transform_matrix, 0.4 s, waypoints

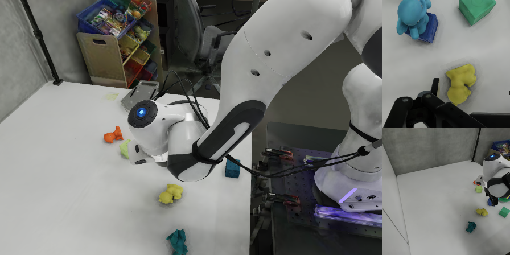R 531 38 159, -8 -31 -95, -93 37 -4, 88. Camera 393 504 813, 12 -71 -70, -99 -17 0
matrix: -0.367 -0.926 -0.085 0.531 -0.872 0.375 -0.315 0.038 0.323 -0.042 -0.945 0.159; gripper: 0.088

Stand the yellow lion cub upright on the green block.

matrix: -0.167 -0.980 -0.109 0.546 -0.853 0.198 -0.484 0.078 0.495 0.012 -0.869 0.080
